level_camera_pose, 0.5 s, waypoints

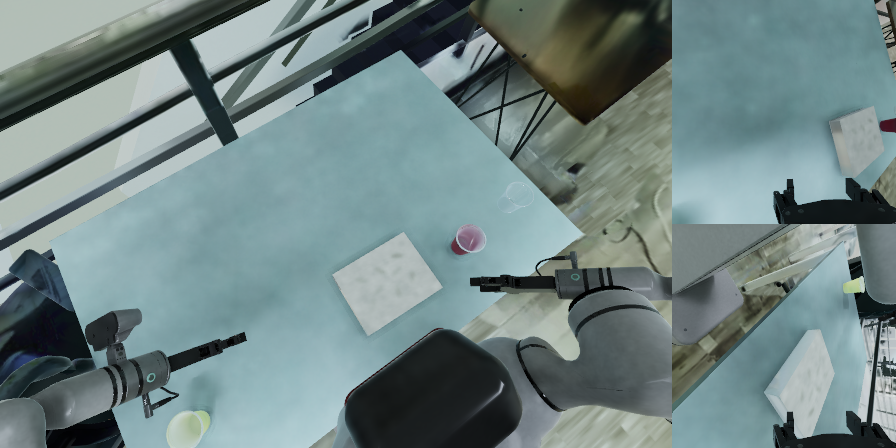R 317 710 113, -78 62 9, -62 -78 6, 64. L -214 680 -4, 51 81 28, 80 -57 20, 64. Camera 855, 0 94 34, 100 0 0
R579677278422562509438422506064 L447670249551581528580443520064

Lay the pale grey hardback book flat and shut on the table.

done
